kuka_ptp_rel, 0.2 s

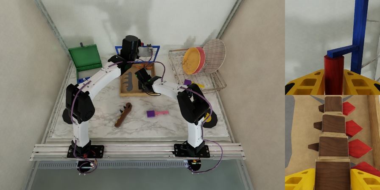R joints 41 115 81 -24 20 31, 417 -42 86, 61 4 -79, 4 -100 -2, 41. L joints -34 116 109 -10 -20 80, 529 9 331, 94 -23 -26, -27 -1 -96, 18. Camera -116 -2 854, 51 -2 -86, -1 -100 2

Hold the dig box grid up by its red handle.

R: PTP_REL {A1 0.03, A2 0.25, A3 -0.18, A4 0.46, A5 0.18, A6 -0.03}
R: GRIP(0.0)
L: PTP_REL {A1 0.02, A2 -0.01, A3 0.11, A4 -0.12, A5 0.02, A6 0.03}
L: GRIP(12.4)
